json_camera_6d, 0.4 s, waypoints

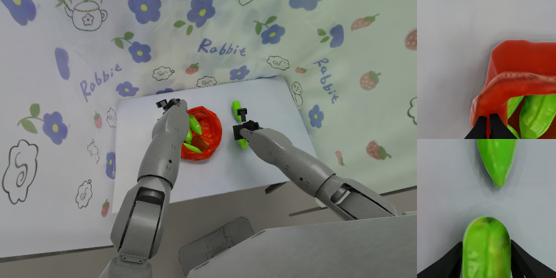R 163 -38 1017, -2 -3 100, 99 -16 2, 46. L -180 -52 952, -30 27 92, 81 -44 39, 2. Base. Head -26 65. Camera 954, 0 -42 -91
{"right": {"position": [0.163, -0.038, 1.017], "rotation": [-0.155, -0.987, -0.034, 0.988, -0.156, 0.018], "gripper": 0.046}, "left": {"position": [-0.180, -0.052, 0.952], "rotation": [-0.512, -0.855, 0.087, 0.806, -0.442, 0.393], "gripper": 0.002}, "base": [0.000, 0.000, 0.000], "head": [-0.446, 1.139]}

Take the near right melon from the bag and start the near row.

{"right": {"position": [0.162, -0.033, 1.026], "rotation": [-0.164, -0.986, -0.029, 0.986, -0.164, 0.023], "gripper": 0.040}, "left": {"position": [-0.180, -0.051, 0.952], "rotation": [-0.512, -0.855, 0.088, 0.806, -0.442, 0.393], "gripper": 0.000}, "base": [0.000, 0.000, 0.000], "head": [-0.446, 1.139]}
